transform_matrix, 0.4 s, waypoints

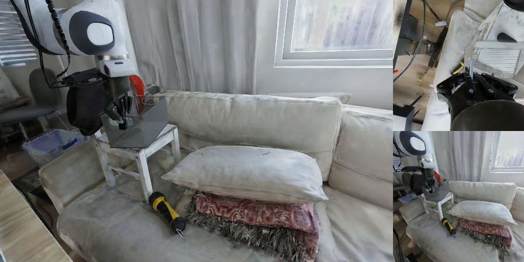R 448 78 402, -6 9 -99, 89 46 -1, 5. Camera 137 -480 655, 69 57 -45, 60 -80 -8
matrix: -0.459 0.887 -0.055 0.448 0.883 0.462 0.086 0.078 0.102 -0.009 -0.995 0.402; gripper: 0.005

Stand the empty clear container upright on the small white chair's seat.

matrix: -0.190 0.982 -0.017 0.485 0.977 0.191 0.090 0.134 0.091 0.000 -0.996 0.395; gripper: 0.000
